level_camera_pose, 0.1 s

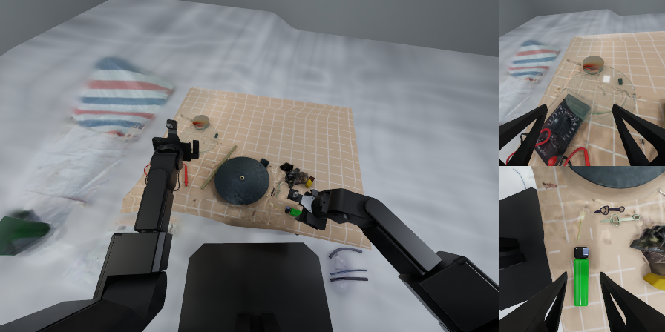R 175 567 152, -33 93 15, 37 -2 93, 51. L -253 500 396, -10 51 86, 99 16 2, 99. Base. Camera 592, 0 86 50, 100 0 0
R544642288467593515537498593051 L437625349490551586599516502099 B500500500

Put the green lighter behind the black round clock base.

R544643288468594515537498593050
